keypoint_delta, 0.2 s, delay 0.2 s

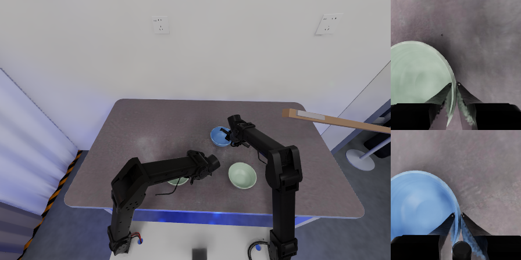R 208 747 560, 4 89 45, 82 23 -53, 8. L -27 753 366, -23 88 42, 96 27 -3, 6. Camera 800, 0 76 65, 100 0 0

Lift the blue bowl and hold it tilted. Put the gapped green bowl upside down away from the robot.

R514482500509497504497494513 L501480515505499502516505502
